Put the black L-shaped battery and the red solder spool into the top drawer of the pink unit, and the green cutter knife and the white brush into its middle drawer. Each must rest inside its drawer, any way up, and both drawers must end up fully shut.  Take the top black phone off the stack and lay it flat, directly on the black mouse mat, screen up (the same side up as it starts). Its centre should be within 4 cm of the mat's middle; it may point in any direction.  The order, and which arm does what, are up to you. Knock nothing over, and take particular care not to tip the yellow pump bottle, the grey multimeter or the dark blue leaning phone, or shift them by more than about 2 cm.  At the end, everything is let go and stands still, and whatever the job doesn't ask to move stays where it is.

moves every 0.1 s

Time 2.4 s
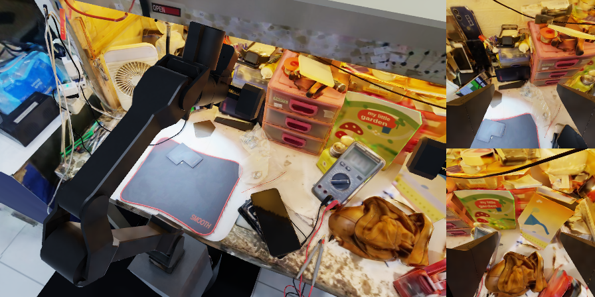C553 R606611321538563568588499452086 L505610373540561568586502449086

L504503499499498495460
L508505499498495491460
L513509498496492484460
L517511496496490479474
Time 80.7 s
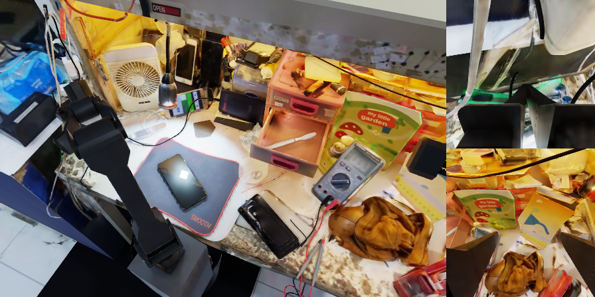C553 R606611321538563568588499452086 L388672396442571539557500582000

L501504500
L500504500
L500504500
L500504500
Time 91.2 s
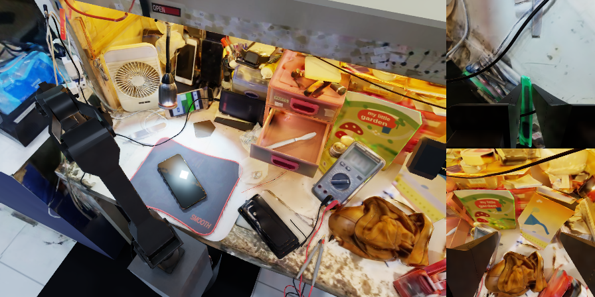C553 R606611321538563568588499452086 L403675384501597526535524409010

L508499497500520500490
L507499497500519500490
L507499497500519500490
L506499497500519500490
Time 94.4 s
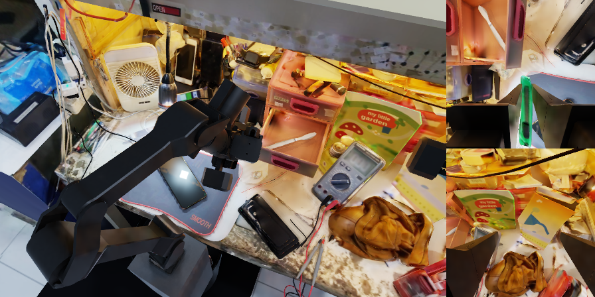C553 R606611321538563568588499452086 L510640351535586538472548417010

L554495506502499499490
L550495506
L544496505501500498490
L541496505
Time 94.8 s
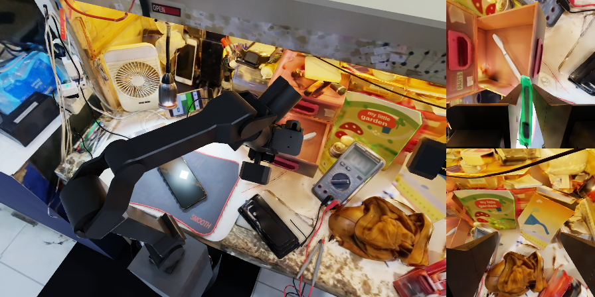C553 R606611321538563568588499452086 L530639354536585539473550418010

L538496504
L537495504
L536500505
L537504506
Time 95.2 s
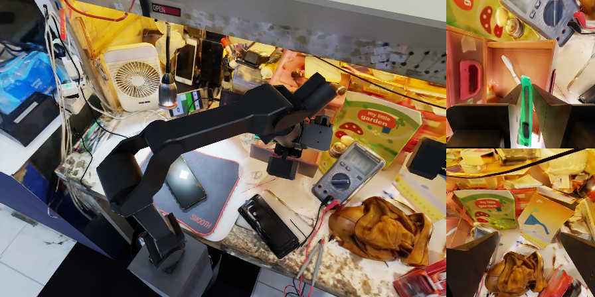C553 R606611321538563568588499452086 L544639356536585539473550418010

L528516507498500502490
L519524509496500504490
L510528510493499506490
L506527511492500508490
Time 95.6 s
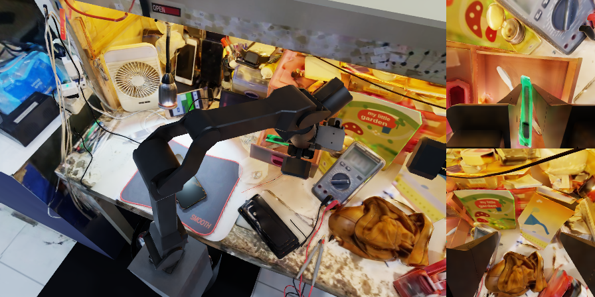C553 R606611321538563568588499452086 L551649360530589533471542414010

L503520509492500507490
L500513508493500506490
L500505504497500503490
L500502501
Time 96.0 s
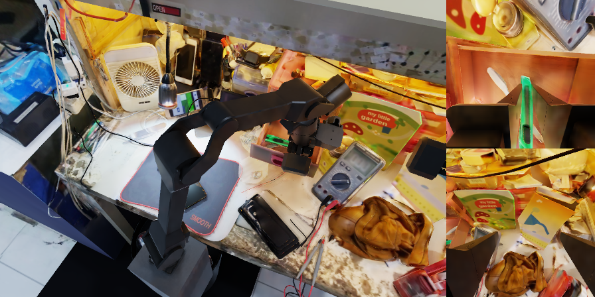C553 R606611321538563568588499452086 L551653362524593526468533411010

hold
hold
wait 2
L500500500499500500522
L500500500500500500522
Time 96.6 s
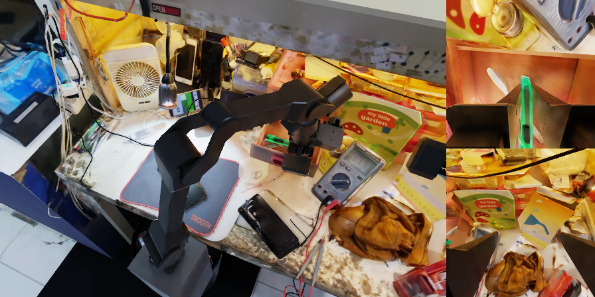C553 R606611321538563568588499452086 L552653362524594526468533411021

L500500500500500500520
hold
hold
hold
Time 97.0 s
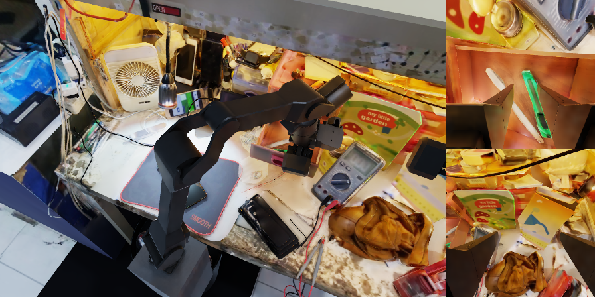C553 R606611321538563568588499452086 L551654362524594526468533411032

hold
hold
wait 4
L496491497500500499500
L492483493501499498500
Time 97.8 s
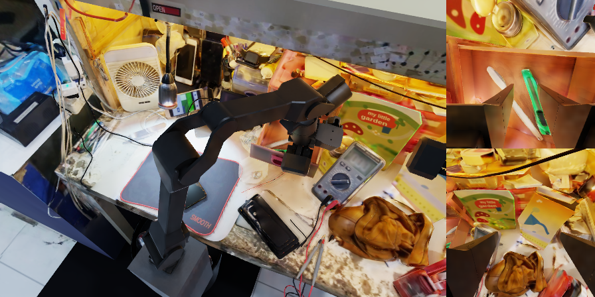C553 R606611321538563568588499452086 L550651362524593526468533411032

L491481492501494495500
L490486492500490493500
L489490491499484488491
L489492491499480485491
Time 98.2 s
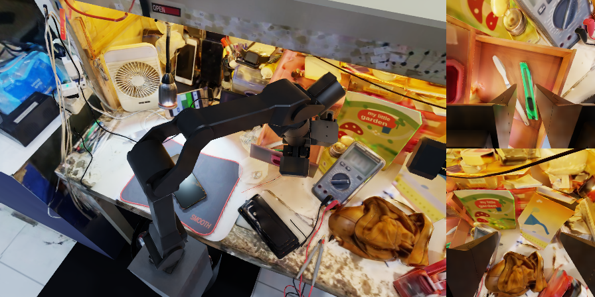C553 R606611321538563568588499452086 L546646358531590531488536408022

L489493490498477482484
L489492490497477481486
L488492490496478480490
L488492490495479480500
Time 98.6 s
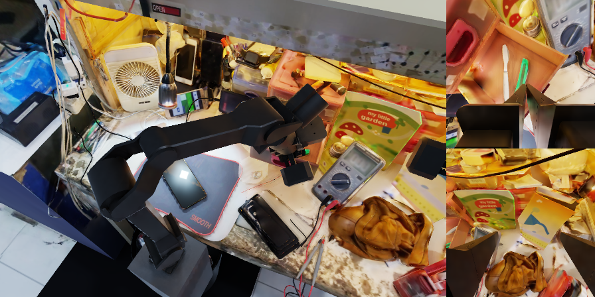C553 R606611321538563568588499452086 L542643354542581540526531409000

L488492490494479479500
L488492490493480479500
L487493490493482478500
L488494489493483477500
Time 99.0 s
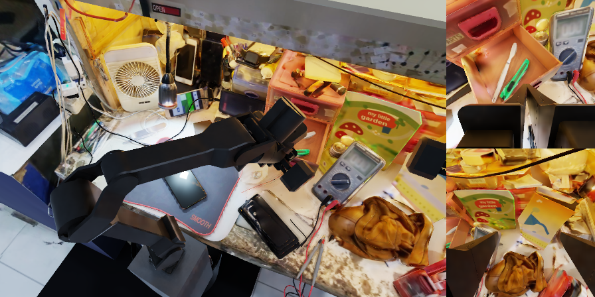C553 R606611321538563568588499452086 L537639349553570547557511418000

L489503488499489478500
L490511487505494480500
L494520492508498485500
L497524496507499489500
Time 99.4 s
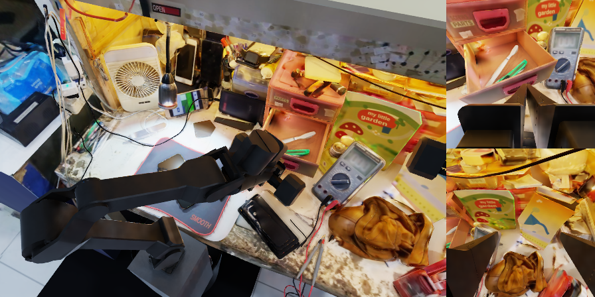C553 R606611321538563568588499452086 L534645345565552555565501424000

L500519503504499493500
L503511507502499496500
L506504513501498499500
L507502515500498500500
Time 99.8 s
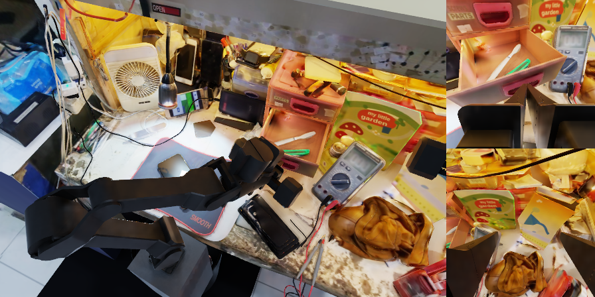C553 R606611321538563568588499452086 L535649349566548558566500425000

L511499521500496500500
L514499526500495500500
L516499531500495500500
L517499533500495500500
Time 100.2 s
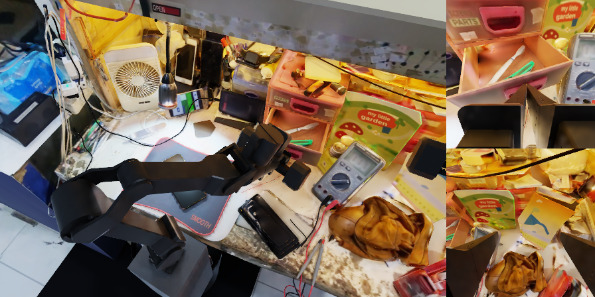C553 R606611321538563568588499452086 L540649360562548562571500429000

L517499535501494500500
L517499535500494500500
L516500533500494500500
L516498532500494499500
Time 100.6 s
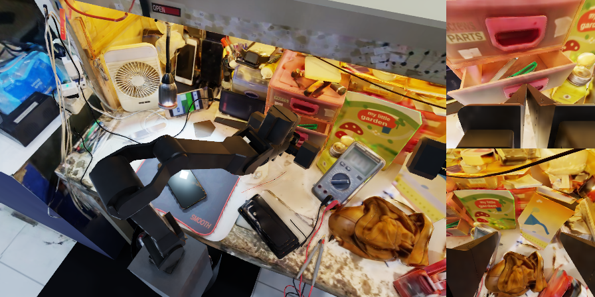C553 R606611321538563568588499452086 L547649373557548567576500435000

L512500524500495500500
L510500518500497500500
L505500509
L502500503
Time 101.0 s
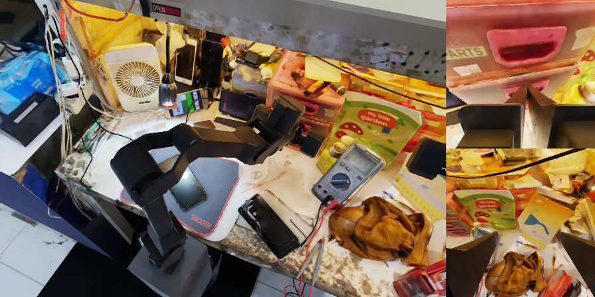C553 R606611321538563568588499452086 L550649380554548569579500438000

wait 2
L501500501
L502500503
L502501502
L502501502
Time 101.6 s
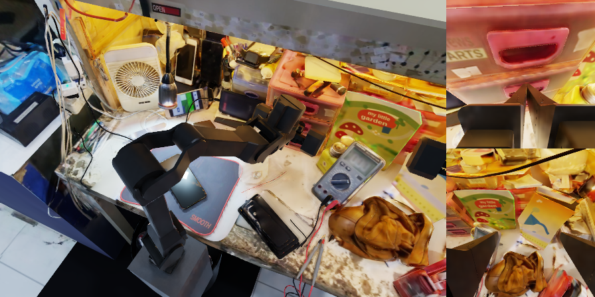C553 R606611321538563568588499452086 L550649381554547570579500439000

L502501503
L501500503
L501499503
L502500504
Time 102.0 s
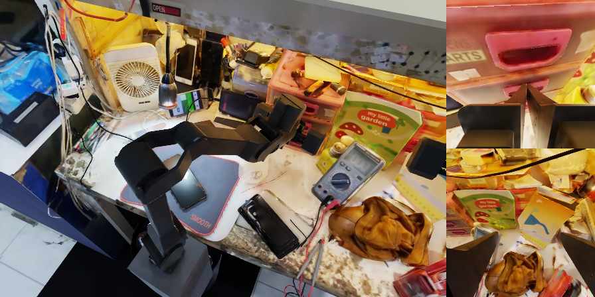C553 R606611321538563568588499452086 L551649381554548569579500438000

L502500502
L500500500
L500500500
hold
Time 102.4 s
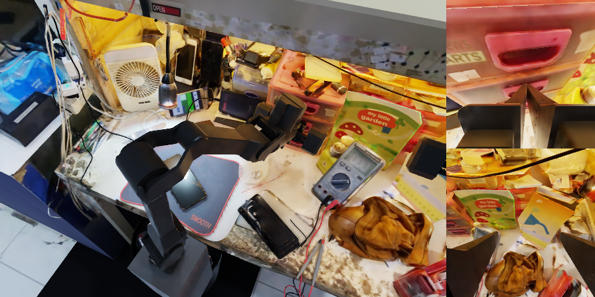C553 R606611321538563568588499452086 L551649381554548569579500438000

hold
hold
hold
L497498493499500500540
L493495487500500501540
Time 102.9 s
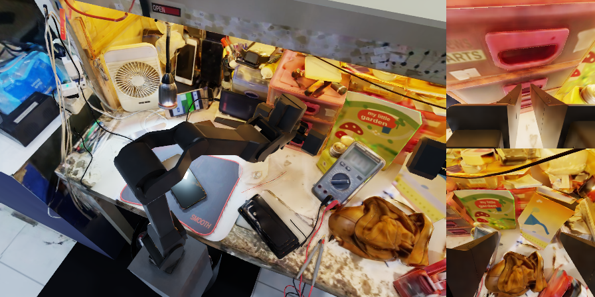C553 R606611321538563568588499452086 L550648380554548569579500438022

L488491478500500501538
L486488472500500500517
L487489474
L489491477
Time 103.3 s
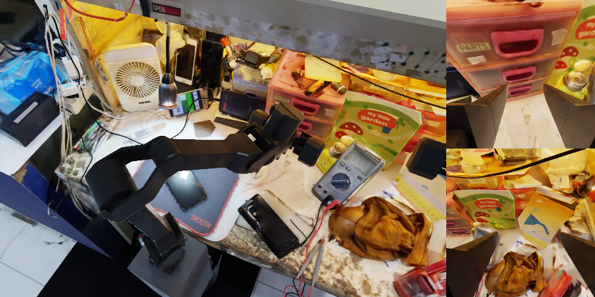C553 R606611321538563568588499452086 L546644370554548569579501438048

L492492483
L493495488
L497497494
L498499498
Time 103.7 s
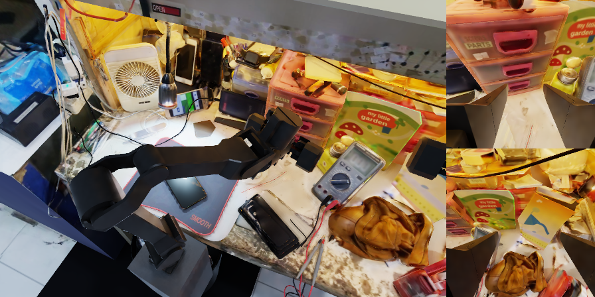C553 R606611321538563568588499452086 L544642366554548569579501438048

hold
hold
hold
hold
